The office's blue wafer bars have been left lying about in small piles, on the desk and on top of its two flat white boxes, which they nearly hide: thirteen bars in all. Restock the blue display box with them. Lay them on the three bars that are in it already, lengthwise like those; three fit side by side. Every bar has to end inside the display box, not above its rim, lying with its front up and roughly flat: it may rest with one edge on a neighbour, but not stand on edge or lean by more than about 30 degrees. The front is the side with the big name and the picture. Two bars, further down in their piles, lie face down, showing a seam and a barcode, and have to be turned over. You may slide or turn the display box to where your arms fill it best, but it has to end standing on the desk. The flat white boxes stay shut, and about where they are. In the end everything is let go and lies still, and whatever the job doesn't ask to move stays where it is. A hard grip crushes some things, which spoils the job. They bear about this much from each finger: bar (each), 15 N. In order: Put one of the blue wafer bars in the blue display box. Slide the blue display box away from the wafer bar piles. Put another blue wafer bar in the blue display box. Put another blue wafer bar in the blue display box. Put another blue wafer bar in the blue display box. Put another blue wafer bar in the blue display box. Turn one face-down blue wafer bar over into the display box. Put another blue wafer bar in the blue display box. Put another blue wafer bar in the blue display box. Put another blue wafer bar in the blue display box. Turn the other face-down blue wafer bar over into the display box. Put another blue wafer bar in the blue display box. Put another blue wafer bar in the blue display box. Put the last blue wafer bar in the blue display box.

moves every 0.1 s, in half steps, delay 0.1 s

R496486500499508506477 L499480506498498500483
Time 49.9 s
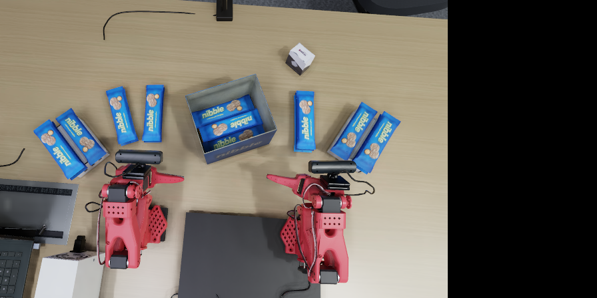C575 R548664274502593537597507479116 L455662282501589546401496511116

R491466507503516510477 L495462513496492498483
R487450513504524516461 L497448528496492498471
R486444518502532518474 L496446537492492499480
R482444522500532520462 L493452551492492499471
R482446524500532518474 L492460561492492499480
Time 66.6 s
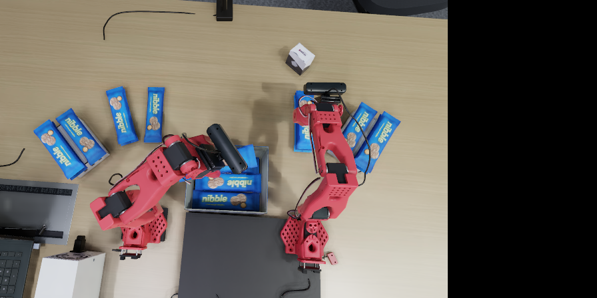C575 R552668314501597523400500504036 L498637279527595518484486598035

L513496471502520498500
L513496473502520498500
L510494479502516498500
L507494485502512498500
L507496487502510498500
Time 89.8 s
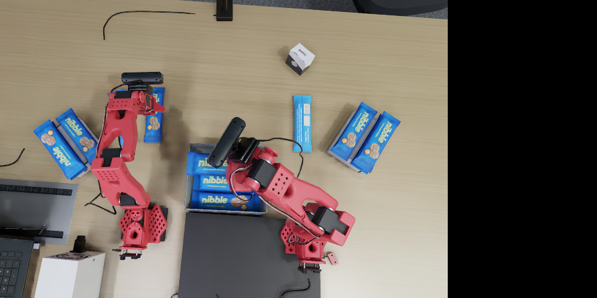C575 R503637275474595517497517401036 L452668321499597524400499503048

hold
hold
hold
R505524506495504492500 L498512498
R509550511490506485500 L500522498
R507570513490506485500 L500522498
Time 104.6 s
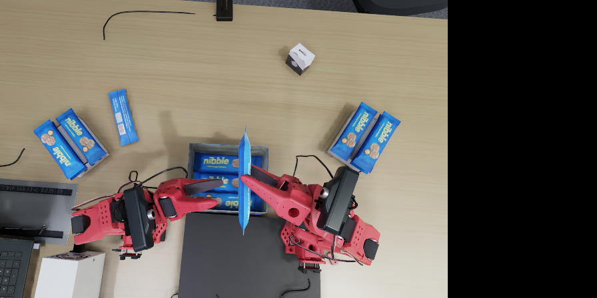C575 R508598267412481543491417445036 L500604263595480522504583556051

R495502494 L500498498496502496500
hold
hold
hold
hold
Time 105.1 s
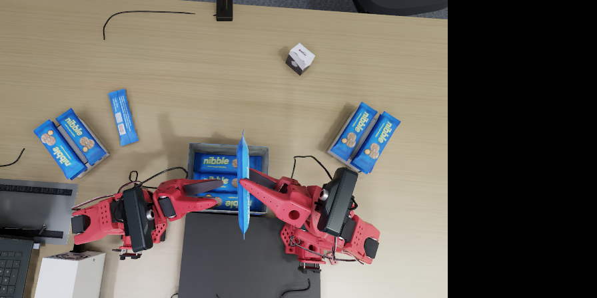C575 R507598266411481541493417445036 L500604263595479522506583555051

hold
hold
hold
R492496505 L509498505
R485490508498500502500 L517498510500496498500
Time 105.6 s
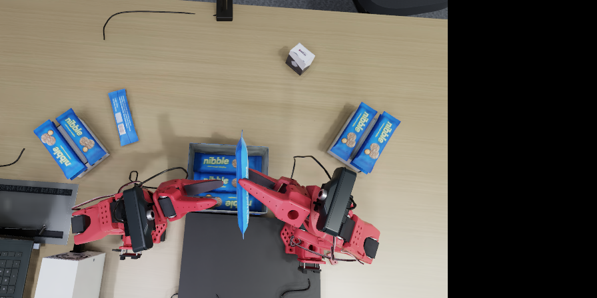C575 R507598266411480540494417445036 L500604263595478522507584554051

R488494505 L513500509
R492494505 L511498505
R490490505 L513498507
R492494505 L509498505
R494494505 L509498505500498502495
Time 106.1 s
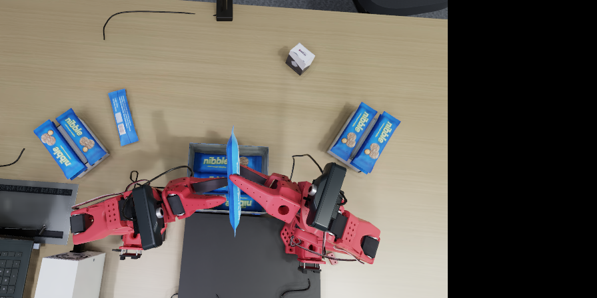C575 R504598267411481541493416446036 L504604264595478522507584554051

R492494503 L507494505500498500495
R496494502 L504492500502500500488
R500494500 L502492496502502502488
R502494500 L500492496502502502488
L499490494504502500488
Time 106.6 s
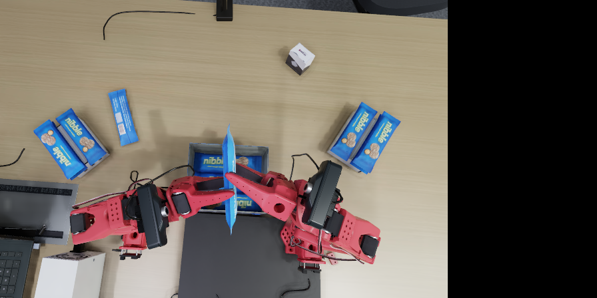C575 R503597268411481540494416446036 L505604264595479522506584554038

L500490496504502498488
L500492496502502498494
L500494496502502500494
L500494498502500500494
L498494496502502498504
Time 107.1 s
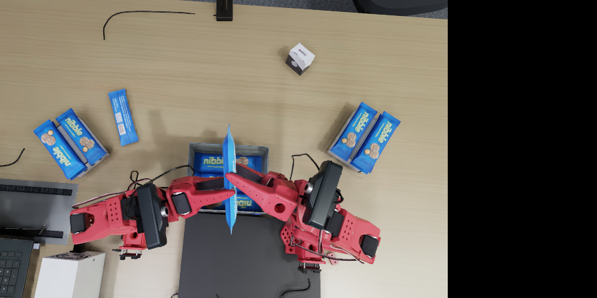C575 R503597268411481540494416446036 L505603264596480521506584553036

L498494496
L500496496
hold
hold
R498502500500500498515
R500502498502500498515
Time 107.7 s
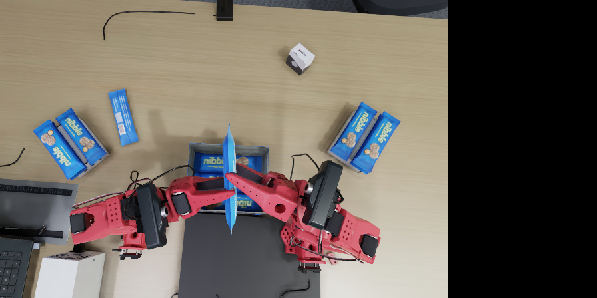C575 R503596267410480540495416446038 L505603263596480521506584553036

R502502498502500498511
R508498495 L500500504
R524512496499504494500 L501502506
R542524498497510492500 L498498504
R530532523495522486500 L503504506505496508500
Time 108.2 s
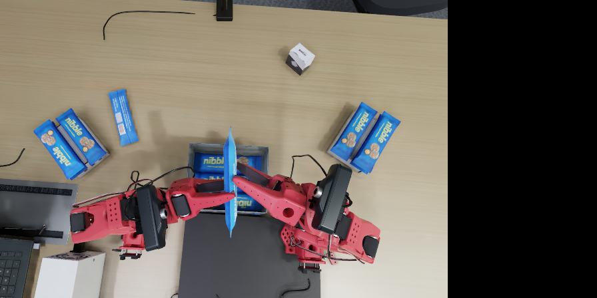C575 R507596266411479540495416446050 L505603263596480519507584554036

R513540549490532479500 L507508511510492515500
R514538557488534477500 L511518513515490525500
R518536557486534479500 L513522513519492528500
R525528552490534481500 L513522513519492530500
R529524547492532481500 L511524513519494530500
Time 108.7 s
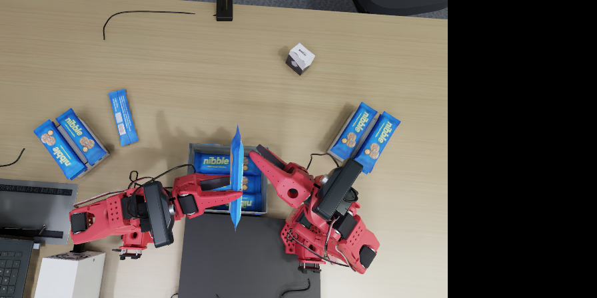C575 R513603278424494565470415458050 L507605264597493522490576565036

R531524547490532479500 L509524513517494530500
R533522545490530479500 L509524513517496532500
R534524543488530477500 L507524513517498532500
R536524543487528473500 L507524511517498530500
R538522540487526471500 L505526514517500530500
